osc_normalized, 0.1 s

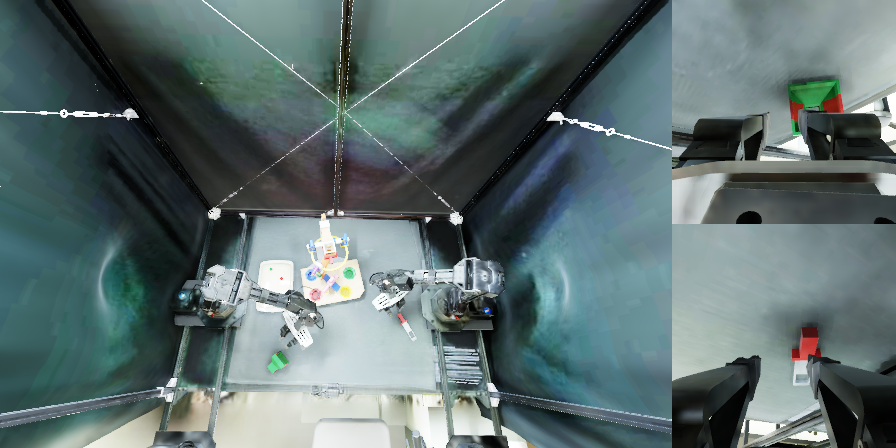R -30 -245 53, -38 -24 -89, 50 -86 2, 31. L -154 191 63, -44 46 -77, -78 -62 7, 23. Camera -218 19 1240, 44 -2 -90, 1 -100 2

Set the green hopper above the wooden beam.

[0.000, 0.000, 0.000, 0.000, 0.000, 0.000, -0.05, -0.013, 0.002, 0.000, 0.034, 0.000, 0.026, 0.26]
